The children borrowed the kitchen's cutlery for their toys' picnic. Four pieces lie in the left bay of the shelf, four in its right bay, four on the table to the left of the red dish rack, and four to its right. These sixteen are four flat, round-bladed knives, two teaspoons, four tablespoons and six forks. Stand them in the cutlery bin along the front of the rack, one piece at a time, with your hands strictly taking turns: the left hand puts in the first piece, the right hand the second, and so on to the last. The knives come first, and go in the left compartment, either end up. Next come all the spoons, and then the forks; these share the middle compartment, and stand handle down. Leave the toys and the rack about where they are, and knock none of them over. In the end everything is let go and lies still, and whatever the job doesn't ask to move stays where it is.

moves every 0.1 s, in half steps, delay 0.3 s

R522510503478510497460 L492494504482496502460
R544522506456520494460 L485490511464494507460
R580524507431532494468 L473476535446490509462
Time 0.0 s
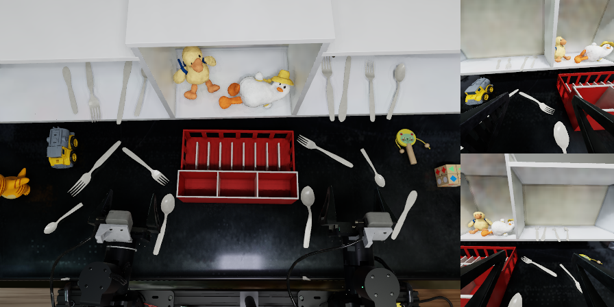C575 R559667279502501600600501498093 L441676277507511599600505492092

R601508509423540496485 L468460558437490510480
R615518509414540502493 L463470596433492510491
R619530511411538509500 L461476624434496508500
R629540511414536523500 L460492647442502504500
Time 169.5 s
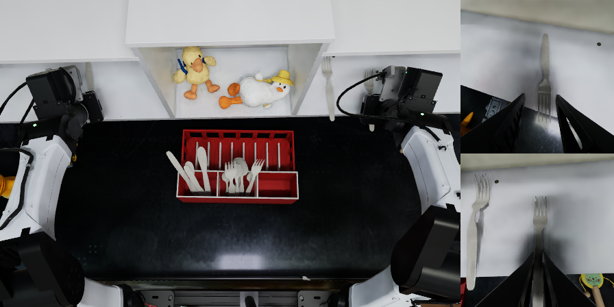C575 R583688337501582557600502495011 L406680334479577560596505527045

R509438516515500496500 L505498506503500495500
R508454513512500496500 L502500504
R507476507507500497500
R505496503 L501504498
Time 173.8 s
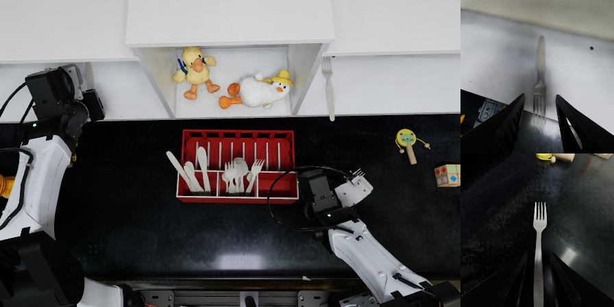C575 R565709282546578542564503423033 L407680335482577562596500527045

R505478489
R505448493
R504418515490502510510
R507400543485504521510
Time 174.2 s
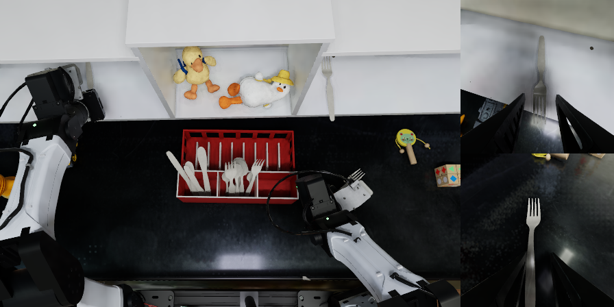C575 R567711278550578538563497423033 L407680335482577562596500527045

R515428563468504546505
R521462565452500566500
R520498560448494586500
R512514557455492600500
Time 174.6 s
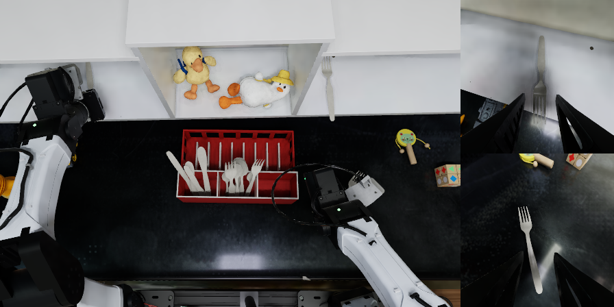C575 R571699278548585522558488420043 L407680335482577562596500527045

R502520550476492595500
R493520549490492585500
R482508536504490558500
R481496535511492537500
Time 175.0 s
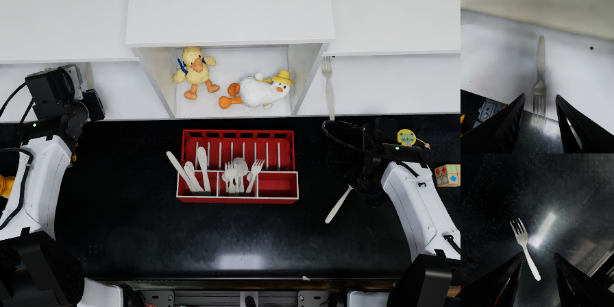C575 R580701284510599489556485419043 L407680335482577562596500527045

R482486529512492521500
R491484528511496515500
R495486521509496511500
R496488519508498510500
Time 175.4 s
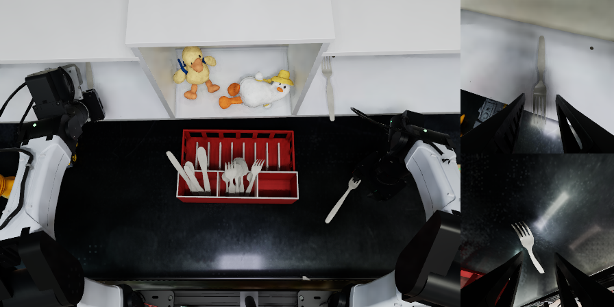C575 R578704286490598486560495420043 L407680335482577562596500527045

R499492516507498507500
R499496509504500505500
R499498504
hold
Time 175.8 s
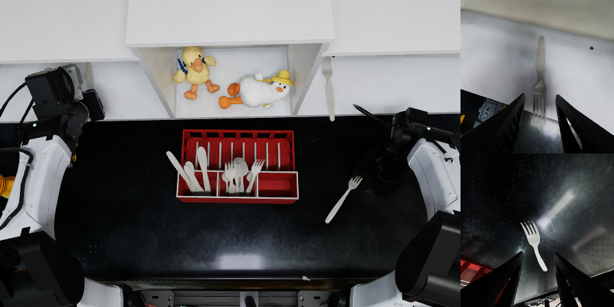C575 R578703288486598489561500421043 L407680335482577562596500527045

hold
hold
hold
R503490507501486498500
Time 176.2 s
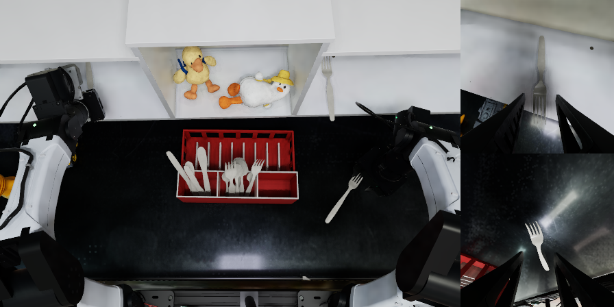C575 R577702289485598490561501421043 L407680335482577562596500527045

R504478515502470497500
R505492521502460497500
R504512519501452498500
R500526507497464498500
R497524501498476496500
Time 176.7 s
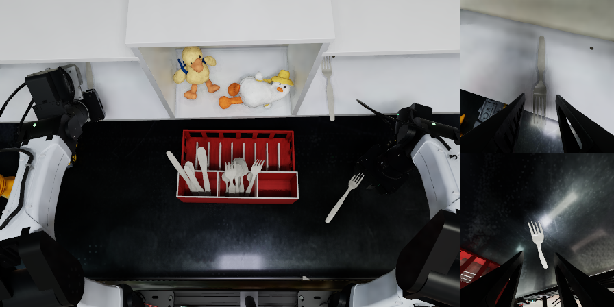C575 R578700291485598490568503426043 L407680335482577562596500527045

R497526498501486496500
R496536495501490496500
R493550485495492497500
R491558474491494499500
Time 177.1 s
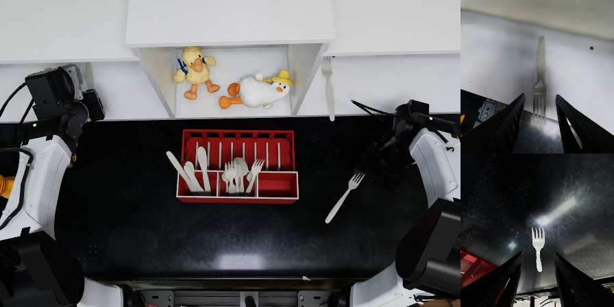C575 R579703292486598488576503436043 L407680335482577562596500527045

R490552476492496497500
R491542477492496497500
R491530482494496498500
R491526482494496498500
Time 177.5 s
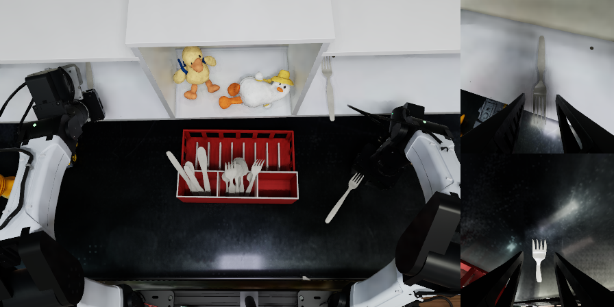C575 R579709292486598489577504437043 L407680335482577562596500527045

R491520482495496497500
R491516482495496497500
R491514482494496498495
R492512483494496498495
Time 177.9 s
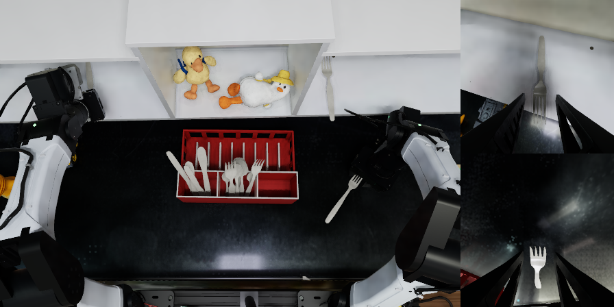C575 R579712292486598488577503437043 L407680335482577562596500527045

R491512484495496497491
R491512484494496498491
R490510486496498499491
R488510489496498502491
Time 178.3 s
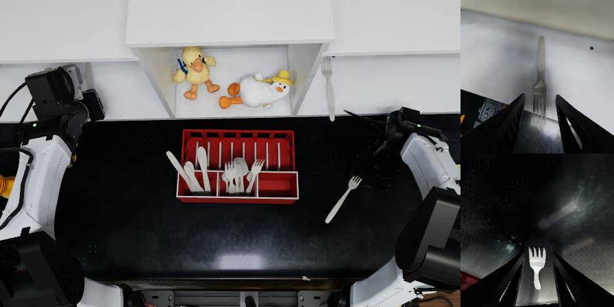C575 R579712291488598488578502437035 L407680335482577562596500527045

R485510490498498503491
R488510489498500503491
R488494492497500505491
R489480498497500505495
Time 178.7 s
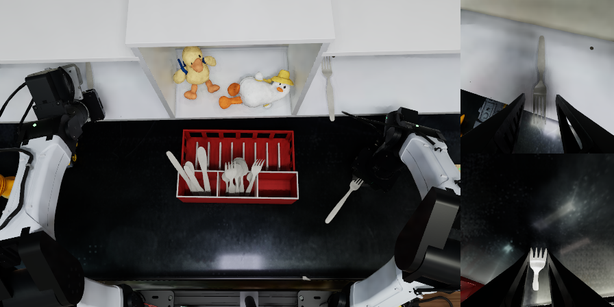C575 R580712291490599487578500438023 L407680335482577562596500527045

R491462503498500503495
R494444513503500502495
R497440525510500500506
R497440525513500499500
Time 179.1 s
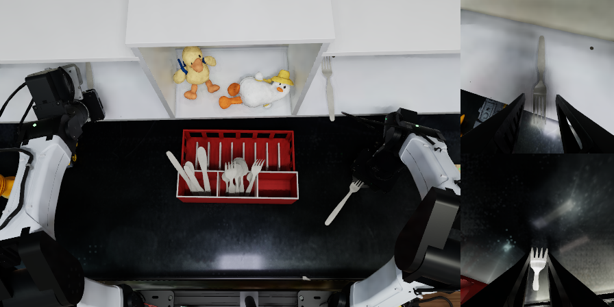C575 R579711288488598482578498438023 L407680335482577562596500527045

R497448525513500499500
R500456524513500499500
R499466523513500499500
R498468520513500499500
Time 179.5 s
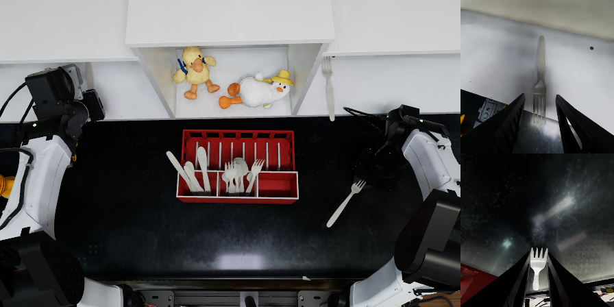C575 R579707289488597481578497438023 L407680335482577562596500527045

R498468520513500499500
R499470519513500499500
R498472518510500500500
R498482511507500500500
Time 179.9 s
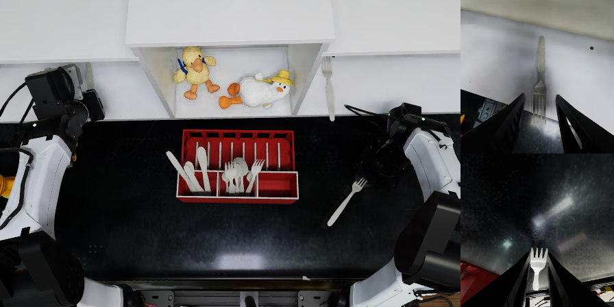C575 R579706289488598482578498438023 L407680335482577562596500527045

R497494505
hold
hold
hold
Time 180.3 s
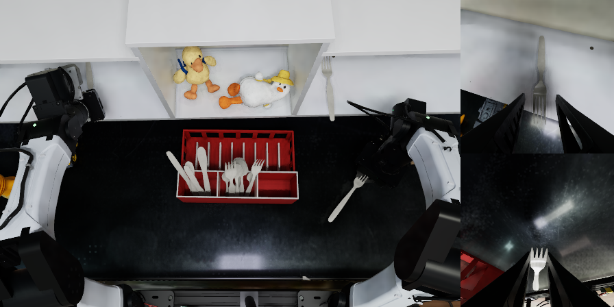C575 R578702291488598486579501438023 L407680335482577562596500527045

R476478503503486492500
R449454507505472482500
R417420511516454470500
R405400515526446459500
R403386514537444457500
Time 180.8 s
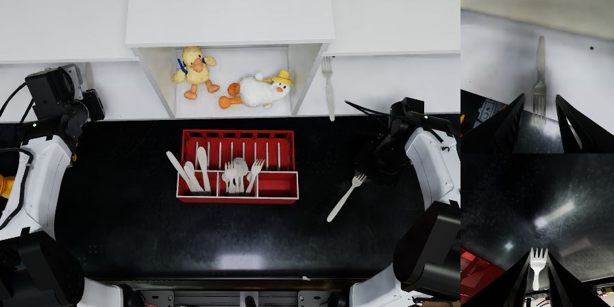C575 R573699292490599487583501444023 L407680335482577562596500527045

R406382513544448457500
R411380509552454460500
R411378507557458464500
R412376500561464471500
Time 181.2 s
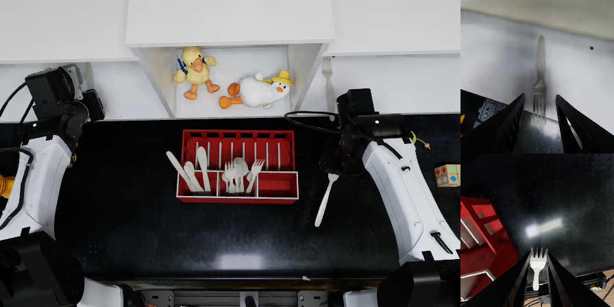C575 R552681294509599507597493477023 L407680335482577562596500527045

R413372503564470478500
R414370502568476489500
R412368498571480495500
R409372488573488507500
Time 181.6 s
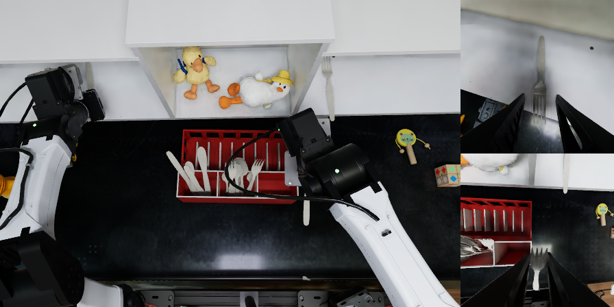C575 R532661291512591540599485503023 L407680335482577562596500527045

R405374486572494515500
R412436500565512515500
R421498516557530512500
R458568529537542503500
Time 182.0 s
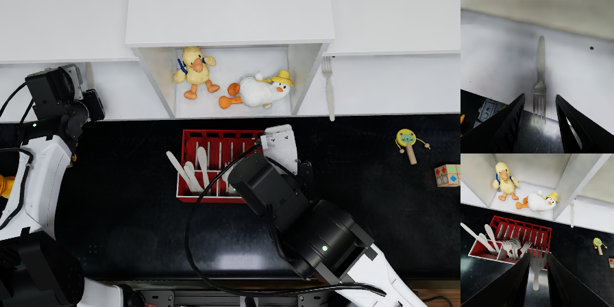C575 R511640287495569572598489517023 L407680335482577562596500527045

R486612534516544494500
R508612527508536491500
R511594515508526496500
R513588506506518495500
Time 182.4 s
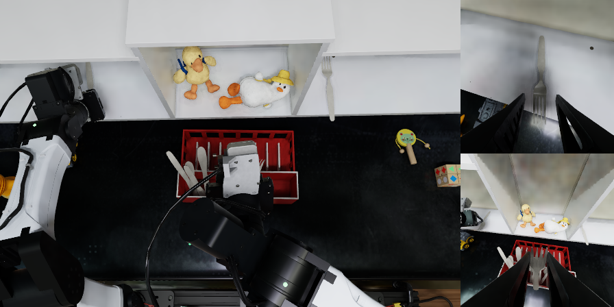C575 R497642289497550586600497506023 L407680335482577562596500527045

R513590502503514492500
R512598501501510488500
R513600499501508488500
R513596499501508488500
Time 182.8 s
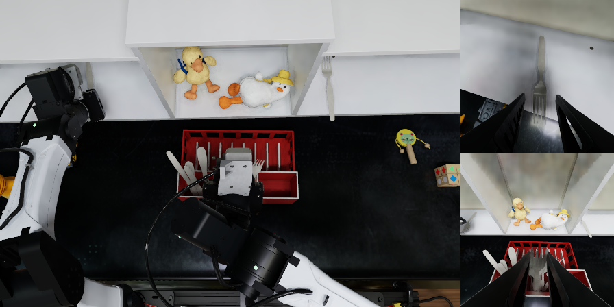C575 R497653290502548588600499498023 L407680335482577562596500527045

R514594497499508487500
R516570499501508488500
R517550500501508488500
R516532501502508489500
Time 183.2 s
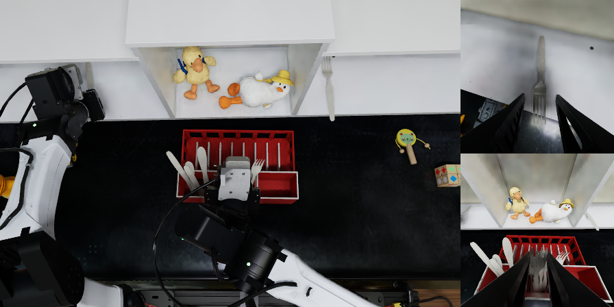C575 R497664290502548588600500498023 L407680335482577562596500527045

R516528501501508491500
R516528501501508491500
R516528501501508491500
R513524502501506491500
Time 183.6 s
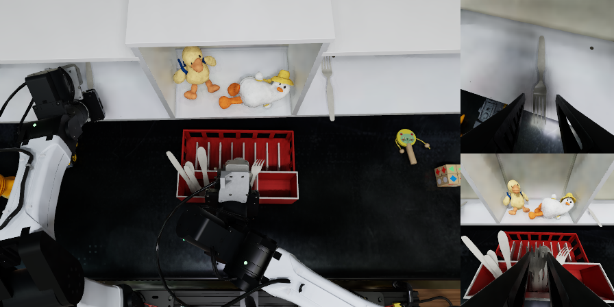C575 R497667289503548588600499498023 L407680335482577562596500527045

R509514501502504494500
R503504502
hold
hold
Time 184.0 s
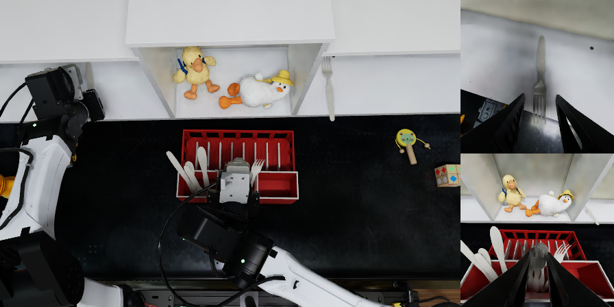C575 R499671289507548588600495495023 L407680335482577562596500527045

hold
hold
R500498500500500500515 L498518506
R500498500500500500515 L495538514
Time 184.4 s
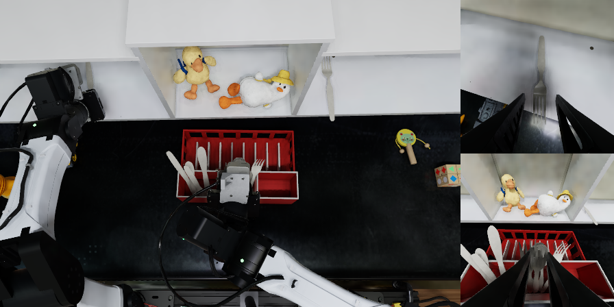C575 R499671290508547588600495494023 L407680335482577562596500527045

R497480483500500500509 L494552515
R495464465 L497562512494502498500
R496420456498500511500 L497554508494502498500
R497374459501502527500 L498542506
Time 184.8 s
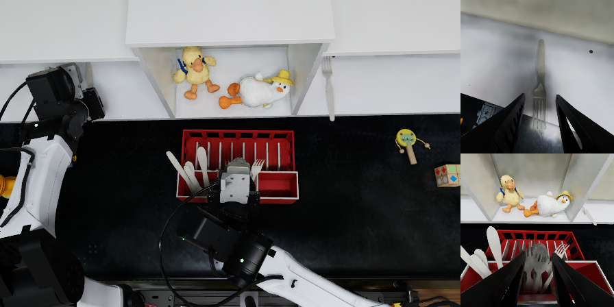C575 R500671289509547588600492494037 L406682337482575563596500527045

R535366512502518540500 L501532503
R575386561498530545500 L502528501
R609446596486534531500 L502522501
R618490603475530519500 L502518501
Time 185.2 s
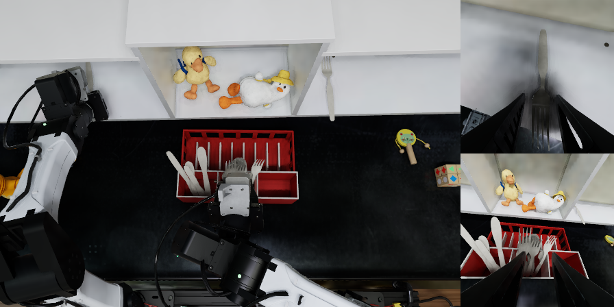C575 R501660282510550586599491494037 L406688338482576562596501527045

R612526599468516512500 L503518499
R604542596464506510500 L503518499
R596562593460494509500 L503518499497502498495
R592568592460484512500 L503518499497502498495
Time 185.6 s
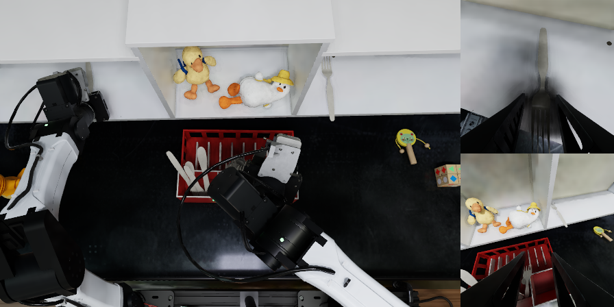C575 R524656300525558577595502468037 L406688338482576562596501527045

R582564595467470513500 L503516499497502498491
R576560598472458512500 L504516498497502498491
R560554604480440511500 L505516496497500498491
R545546611487426508500 L507516497497502498491
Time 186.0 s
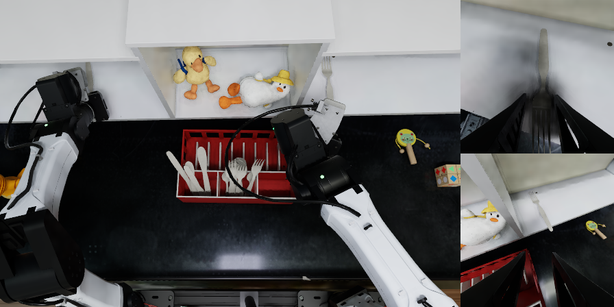C575 R546670316528573562592498461037 L405688338482576563596501527038

R520526598497424505500 L508516496495502497491
R502508589505428503500 L506514495494500498491
R483488556508446506500 L507498493494500498491
R481476535508462506500 L506482492494500498491
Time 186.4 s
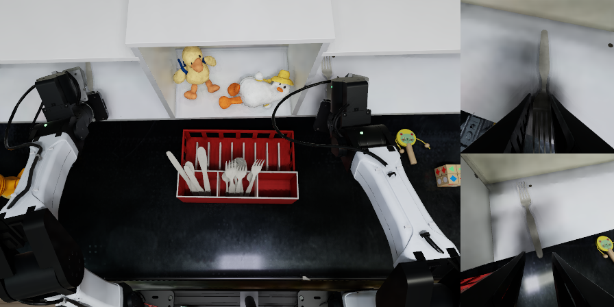C575 R560682332513580558598498481037 L405688339482575563596501527024

R481472521508476506500 L508462488497500498491
R486472520508484506500 L509448484500500500495
R491474516507488505500 L509438484504500501495
R493476517507490505500 L507428486506500502495
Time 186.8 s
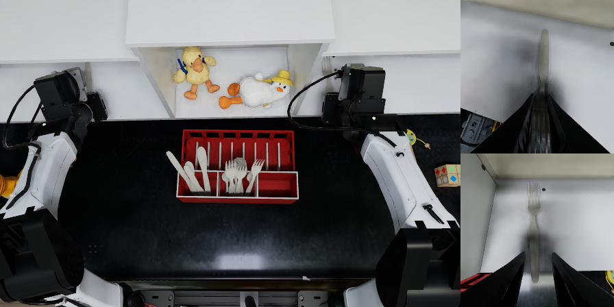C575 R559683337502580560600498500037 L405688337482577561596501527019

R497480512505492503500 L505432493511500502506
R497490505 L503432502512500503500
L502432508515500503500
L502432508515500503500
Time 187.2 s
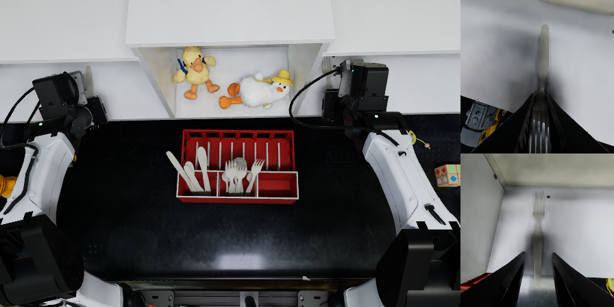C575 R558681339498578562600499504037 L406688333484581556596501527019

L502432508515500503500
L502432508515500503500
L499434512517500504500
L499446512514498505500
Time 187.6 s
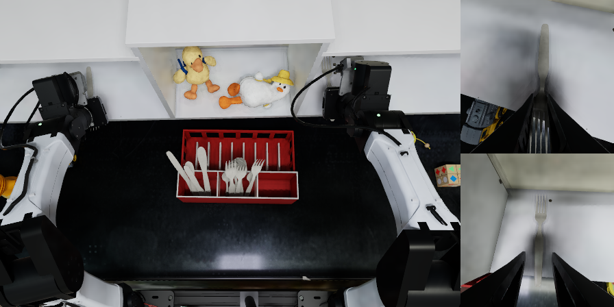C575 R558680339497578563600500506037 L406688333484581556596500527019

L499464512509498504500
L499484509
L499496504
hold
